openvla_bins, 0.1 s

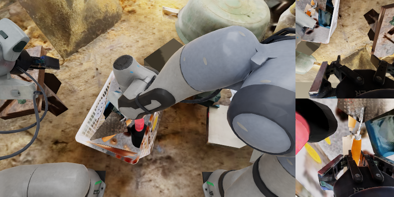R -46 44 856, 10 48 87, -69 -60 40, 26. L -341 -105 572, 5 -5 100, -100 2 5, 87. Camera 769, -3 -45 -89

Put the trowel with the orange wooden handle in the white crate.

128 128 128 128 128 128 1 128 128 128 128 128 128 255
